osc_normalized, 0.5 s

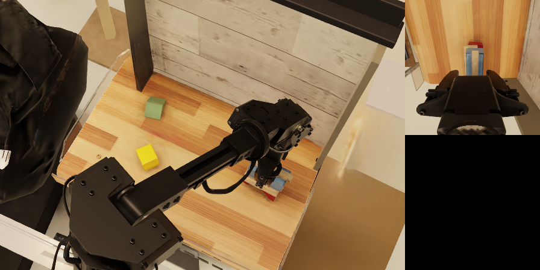R 302 -136 106, -3 0 -100, 100 -7 -3, 38. Camera 9 -160 886, 35 16 -92, 42 -91 0

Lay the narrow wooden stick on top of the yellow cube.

[0.001, 0.000, -0.003, -0.001, -0.001, 0.006, -0.50]
